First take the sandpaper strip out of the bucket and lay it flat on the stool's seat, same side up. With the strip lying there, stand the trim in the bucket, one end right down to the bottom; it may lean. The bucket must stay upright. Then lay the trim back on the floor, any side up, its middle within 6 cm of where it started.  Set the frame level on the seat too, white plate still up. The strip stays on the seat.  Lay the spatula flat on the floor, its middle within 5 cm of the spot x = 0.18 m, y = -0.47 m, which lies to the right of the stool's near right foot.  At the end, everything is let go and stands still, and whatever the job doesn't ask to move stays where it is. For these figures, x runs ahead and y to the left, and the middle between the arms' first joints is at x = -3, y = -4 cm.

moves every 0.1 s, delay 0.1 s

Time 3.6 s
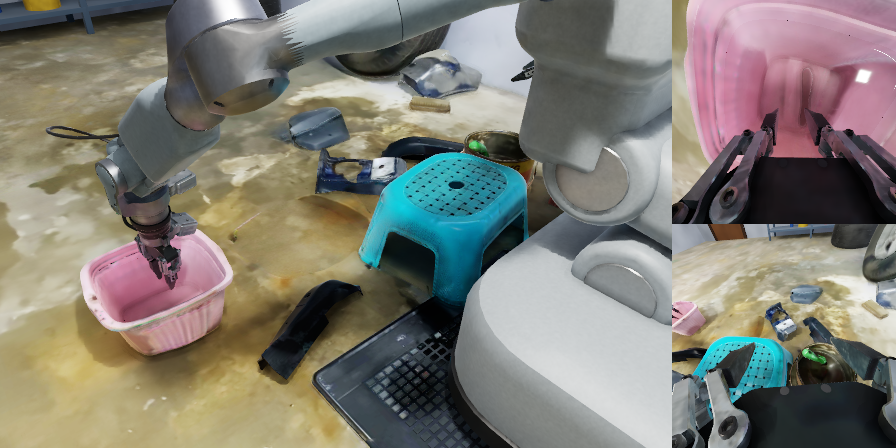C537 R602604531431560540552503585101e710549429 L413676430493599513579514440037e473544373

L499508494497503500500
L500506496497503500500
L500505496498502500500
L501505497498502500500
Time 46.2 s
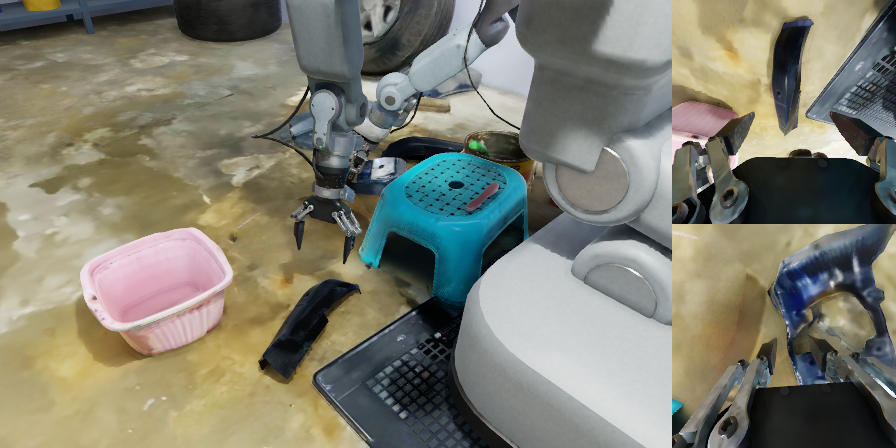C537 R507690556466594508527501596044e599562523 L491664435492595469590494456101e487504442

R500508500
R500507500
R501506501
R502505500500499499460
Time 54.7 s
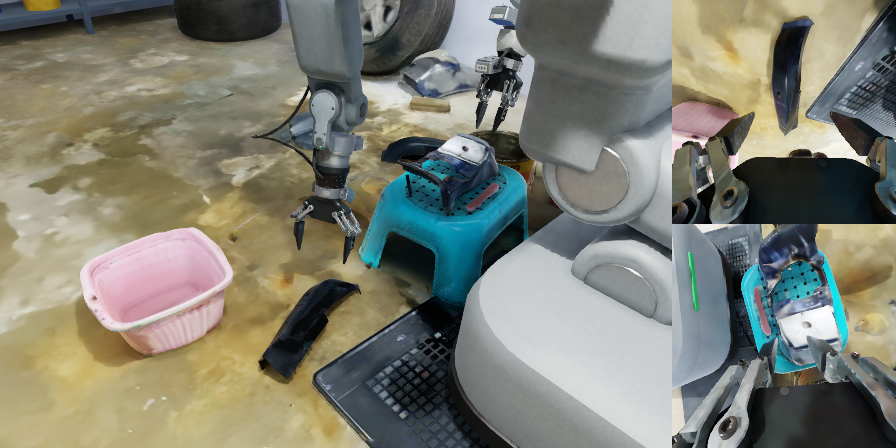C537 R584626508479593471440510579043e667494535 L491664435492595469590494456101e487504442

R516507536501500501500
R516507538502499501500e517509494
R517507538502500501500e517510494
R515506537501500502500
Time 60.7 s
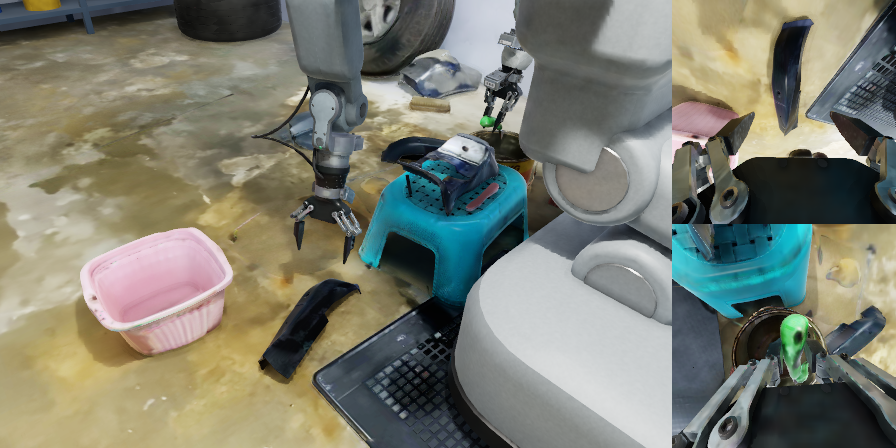C537 R602645551483598494431493572027e672506535 L491664435492595469590494456101e487504442

R522485466506492494490
R522504469503492497490
R527514475503493497490e523514485
R527515476503494497490e523516485
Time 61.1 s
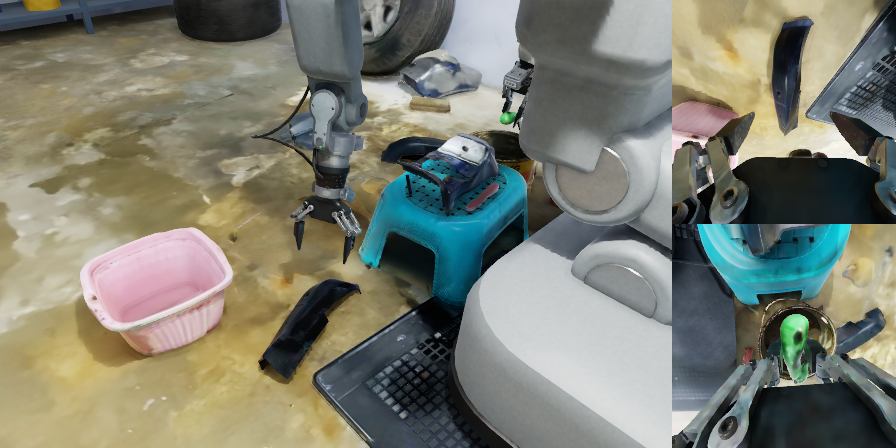C537 R611640541491600503423491564027e685505527 L491664435492595469590494456101e487504442

R526516475503494497490
R526517475503493497490
R526516475502494497490
R526516476502494497490
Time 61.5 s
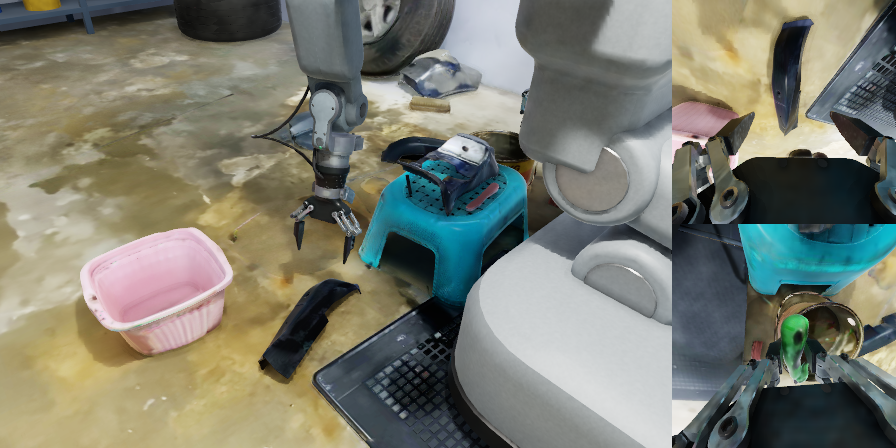C537 R623648532495600508416491554027e694511520 L491664435492595469590494456101e487504442

R526516477503494496490
R526516476503494496490
R526517476503493497490e514511484
R528518475503493497490e509507490
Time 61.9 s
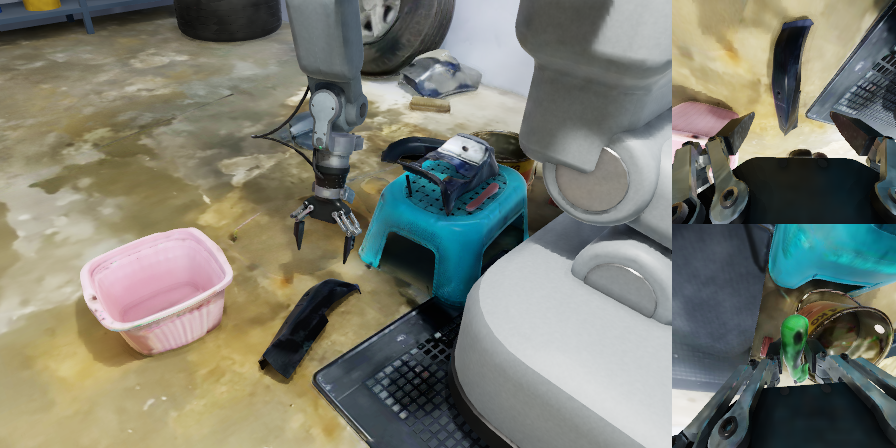C537 R634654525499599514411493545028e698514517 L491664435492595469590494456101e487504442

R526521479503493496490
R524523480503492496490
R522529487504492495490e450498546
R523534489504493494490e446511544
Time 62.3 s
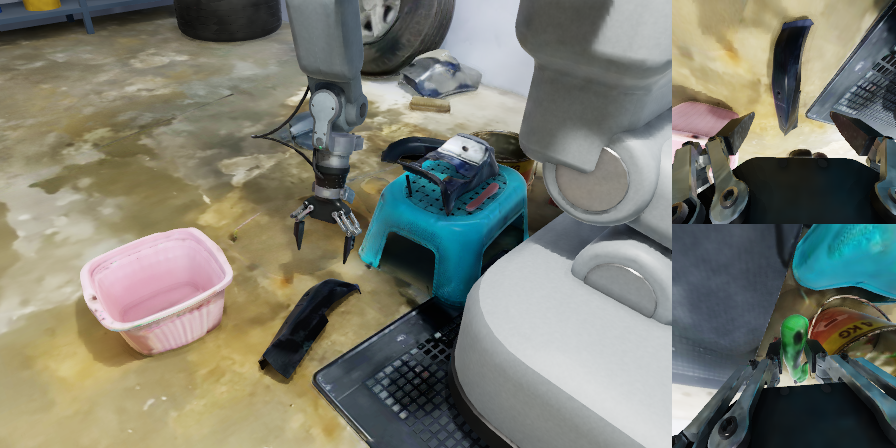C537 R642663518501598520407494536028e691517523 L491664435492595469590494456101e487504442

R515536499504492494490
R509537503503494495490
R501536511504494496490
R501536511504495496490
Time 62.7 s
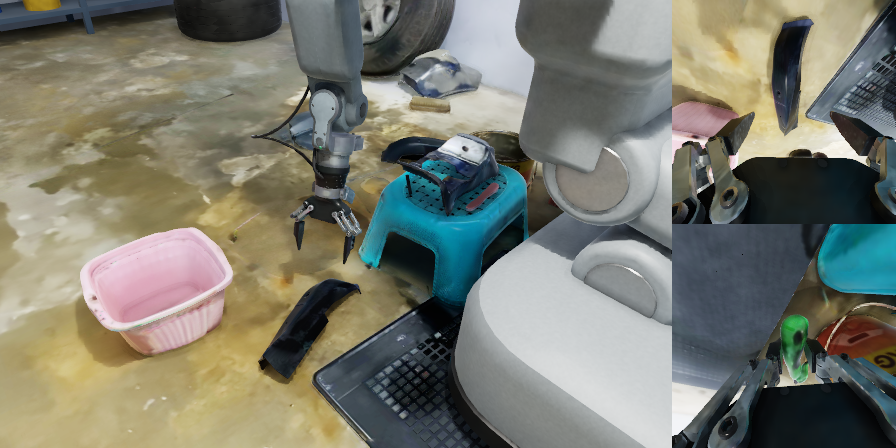C537 R645678519506597525404499526028e673525535 L491664435492595469590494456101e487504442

R497533510503496497490e482532503
R495527508502498498490e491527499
R496521506
R495517504
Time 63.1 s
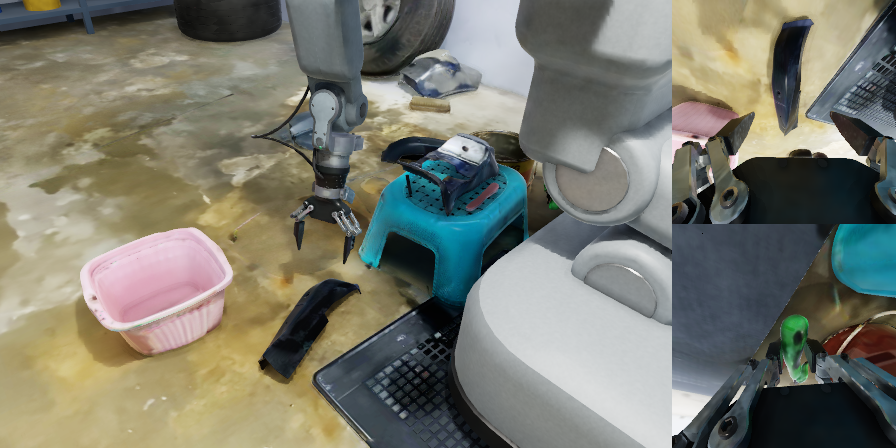C537 R643689521507596528403501523028e665535536 L491664435492595469590494456101e487504442

R495514504
R495511503
R496509503
R498507502e503508497
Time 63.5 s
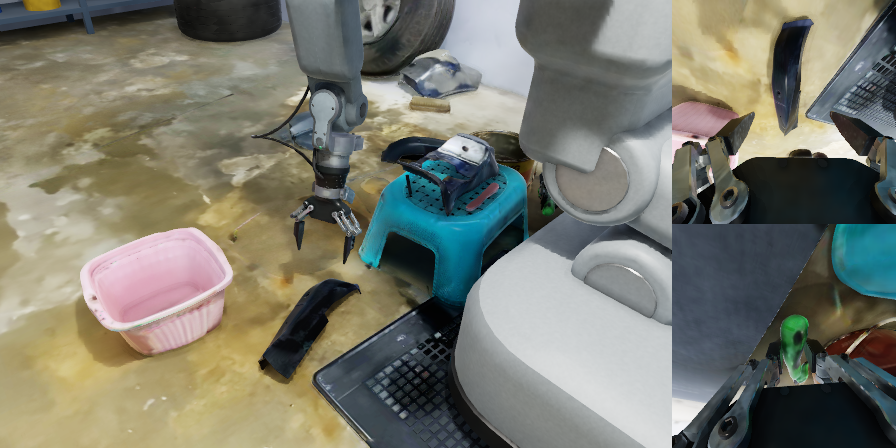C537 R641693522507596528403501523028e662539536 L491664435492595469590494456101e487504442

R498507502e505507496
R500504501
R499504501
R498505501
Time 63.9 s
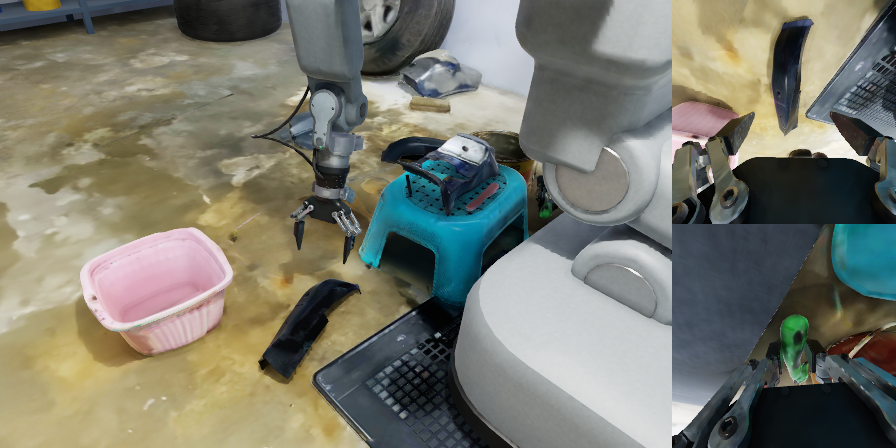C537 R640695523507596528403501523028e663542536 L491664435492595469590494456101e487504442

R498506501
R499504501500500500527
R500501501500500500527e504502498
R501500500500500500524e505501498
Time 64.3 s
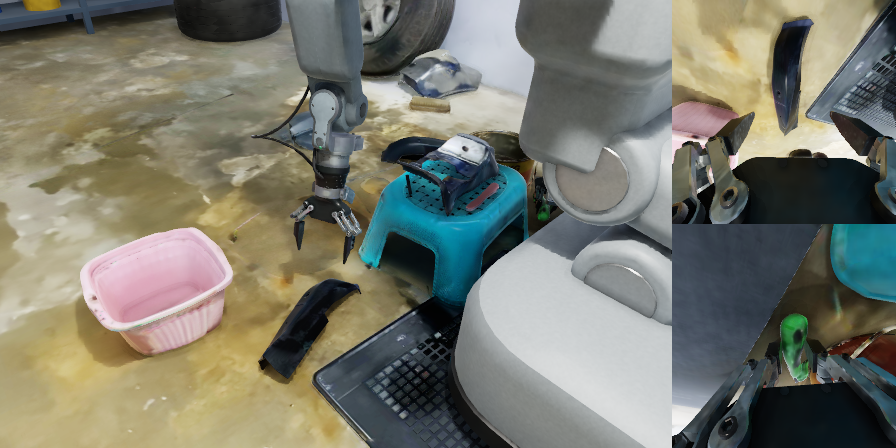C537 R639696523507596528403501523037e662543535 L491664435492595469590494456101e487504442

R502500500500500500508
hold
hold
hold
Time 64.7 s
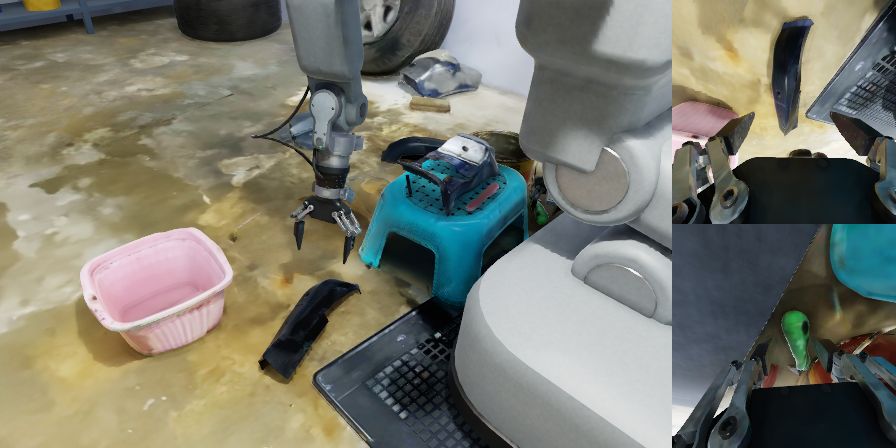C537 R639696523507596528403500523053e664542535 L491664435492595469590494456101e487504442

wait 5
R500476500
R500452500
R497439498
R495439496e547459483
R495442496e553465474
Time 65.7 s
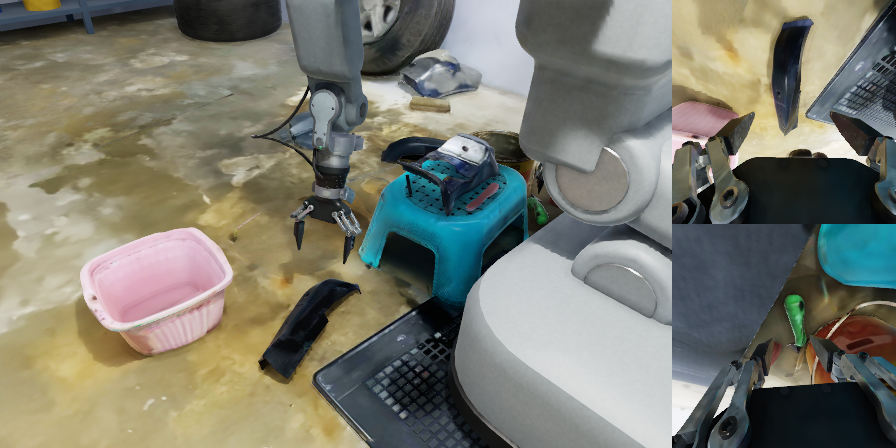C537 R641675524508595529402502522053e676528532 L491664435492595469590494456101e487504442

R494445496
R491467498
R494489497
R498499499
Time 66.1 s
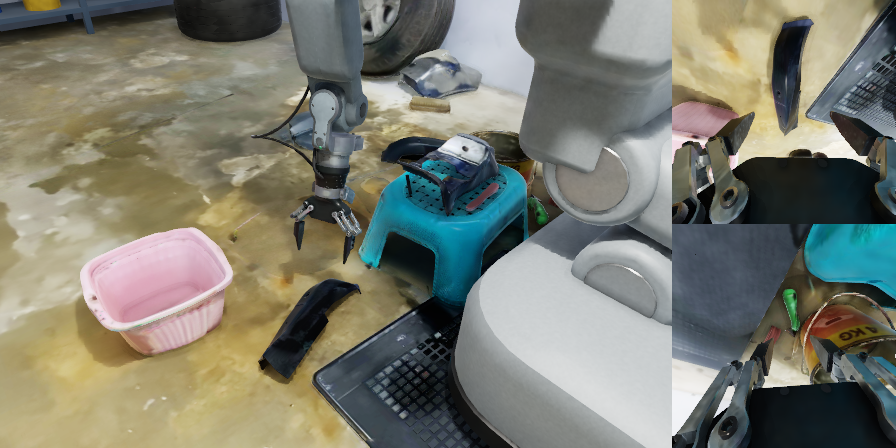C537 R640662523507596529403500523053e689519525 L491664435492595469590494456101e487504442

hold
hold
hold
hold
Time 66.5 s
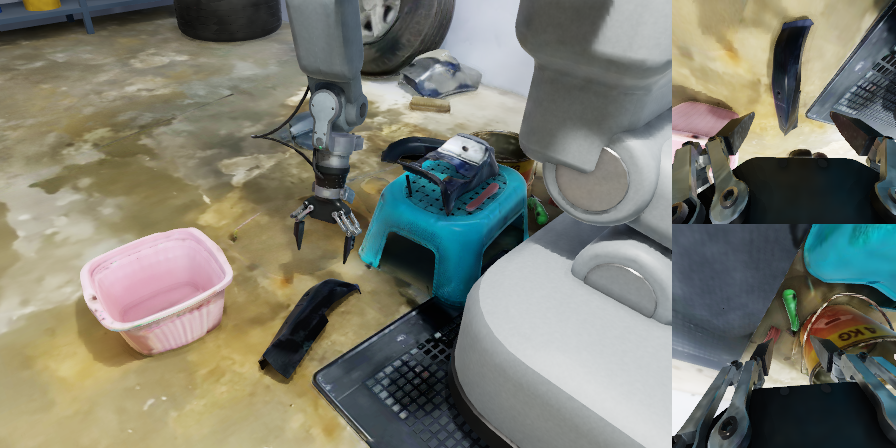C537 R639662523507596528403500523053e689519525 L491664435492595469590494456101e487504442

hold
hold
hold
hold
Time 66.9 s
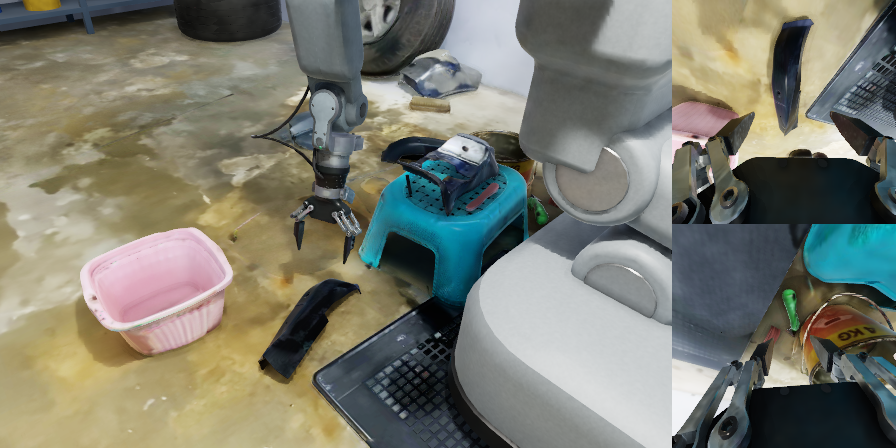C537 R639662523507596528403500523053e689519525 L491664435492595469590494456101e487504442

hold
hold
hold
hold
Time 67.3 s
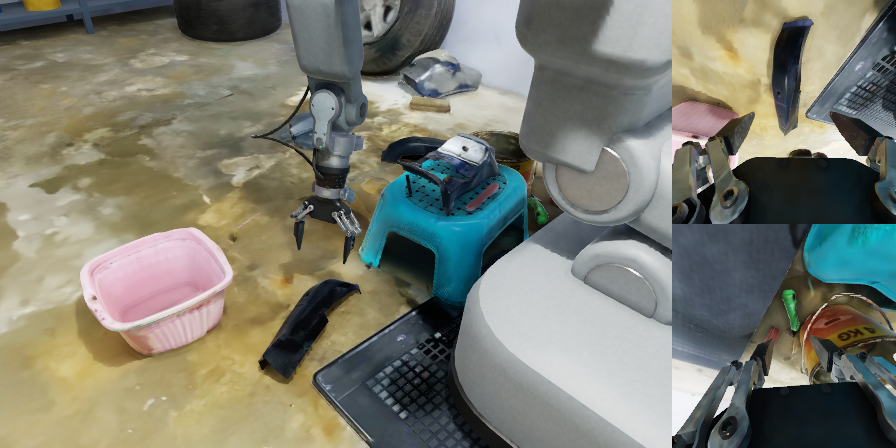C537 R639662523507596528403500523053e689519525 L491664435492595469590494456101e487504442

done
